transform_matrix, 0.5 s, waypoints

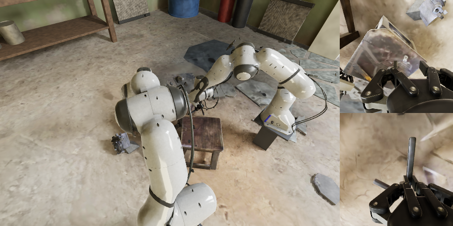R 517 -315 82, -1 -2 -100, 99 -10 -1, 16. L 626 121 361, 23 -12 -97, 76 65 10, 62. Camera -89 596 1214, 48 -47 -74, -69 -72 0
right matrix: 0.102 0.995 -0.012 0.517 0.994 -0.102 -0.023 -0.315 -0.024 -0.009 -1.000 0.082; gripper: 0.016
left matrix: -0.612 0.756 0.233 0.626 0.754 0.646 -0.118 0.121 -0.239 0.103 -0.965 0.361; gripper: 0.062

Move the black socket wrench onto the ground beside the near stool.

right matrix: 0.158 0.987 -0.003 0.526 0.987 -0.158 -0.003 -0.314 -0.003 -0.003 -1.000 0.028; gripper: 0.005
left matrix: -0.736 0.637 0.228 0.608 0.628 0.769 -0.121 0.037 -0.253 0.055 -0.966 0.382
